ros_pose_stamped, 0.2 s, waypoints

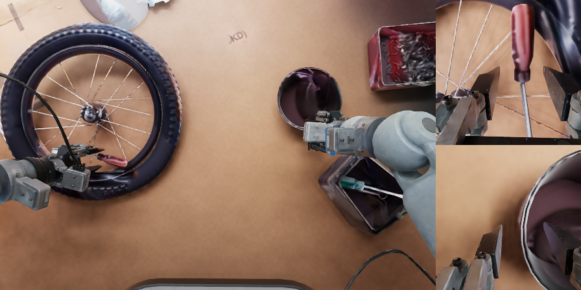R 404 -221 59, 21 27 -94, 98 0 21, 45. L 333 292 68, 22 -40 -89, -90 27 -34, 43. Camera 294 3 847, 9 0 -100, 0 -100 0
right_pose: {position: {x: 0.4039, y: -0.2213, z: 0.0588}, orientation: {x: -0.687, y: -0.706, z: -0.169, w: 0.019}}
right_gripper: {position: 0.0449}
left_pose: {position: {x: 0.3332, y: 0.2922, z: 0.0683}, orientation: {x: 0.560, y: -0.795, z: 0.233, w: 0.027}}
left_gripper: {position: 0.0434}

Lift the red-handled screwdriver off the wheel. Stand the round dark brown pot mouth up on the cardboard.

right_pose: {position: {x: 0.4048, y: -0.2209, z: 0.0492}, orientation: {x: -0.688, y: -0.706, z: -0.168, w: 0.019}}
right_gripper: {position: 0.0000}
left_pose: {position: {x: 0.3353, y: 0.2901, z: 0.0598}, orientation: {x: 0.560, y: -0.795, z: 0.233, w: 0.028}}
left_gripper: {position: 0.0000}
